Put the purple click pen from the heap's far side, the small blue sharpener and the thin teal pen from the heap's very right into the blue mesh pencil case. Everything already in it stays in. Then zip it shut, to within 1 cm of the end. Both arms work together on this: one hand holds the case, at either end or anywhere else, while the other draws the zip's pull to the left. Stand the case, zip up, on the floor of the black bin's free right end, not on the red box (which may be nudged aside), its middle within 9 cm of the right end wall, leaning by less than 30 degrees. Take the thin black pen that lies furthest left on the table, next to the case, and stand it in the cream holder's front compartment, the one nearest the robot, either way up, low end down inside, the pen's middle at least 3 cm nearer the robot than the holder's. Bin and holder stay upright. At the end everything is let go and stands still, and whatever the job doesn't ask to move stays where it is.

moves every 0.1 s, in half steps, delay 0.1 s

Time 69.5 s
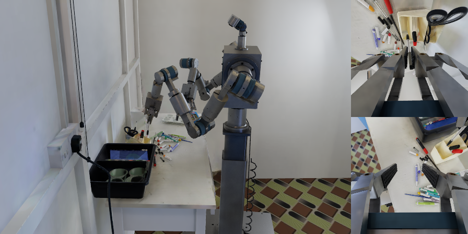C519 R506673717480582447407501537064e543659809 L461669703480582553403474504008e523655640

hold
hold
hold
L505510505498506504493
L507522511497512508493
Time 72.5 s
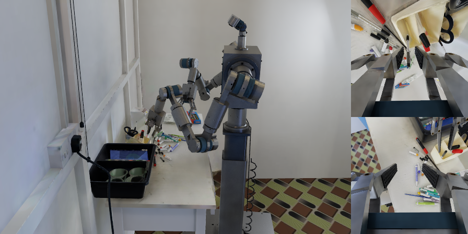C519 R506673717480582447407501537064e543659809 L462689706478582553415457531028e523662614

L499468444504486485500
L500466450506478479500
L499468462506480483500
L498474468506484485500
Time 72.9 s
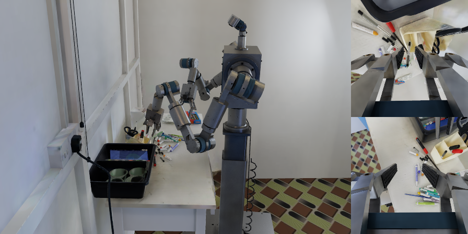C519 R506673717480582447407501537064e543659809 L462683695481583553408466519028e521661611

L499482478503490490500
L500488486501494494500
L501494494
hold
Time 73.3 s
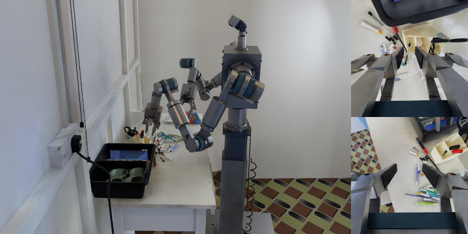C519 R506673717480582447407501537064e543659809 L462679690482583553405472512029e520660612

hold
hold
hold
hold
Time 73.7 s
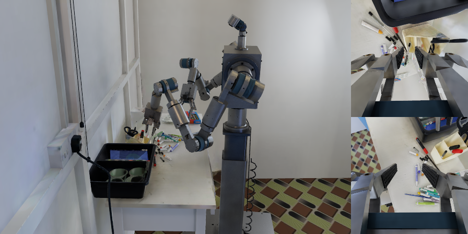C519 R506673717480582447407501537064e543659809 L462679690482583554405472512029e520660612

hold
hold
hold
hold
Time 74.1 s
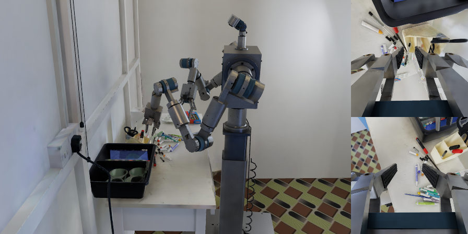C519 R506673717480582447407501537064e543659809 L462679690482583554405472512029e520660612

hold
hold
hold
hold
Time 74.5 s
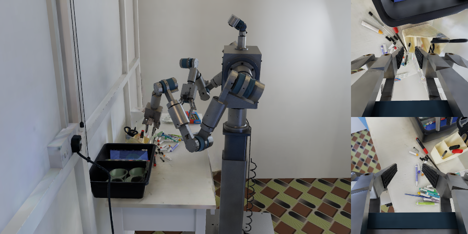C519 R506673717480582447407501537064e543659809 L462679690482583554405472512029e520660612

done
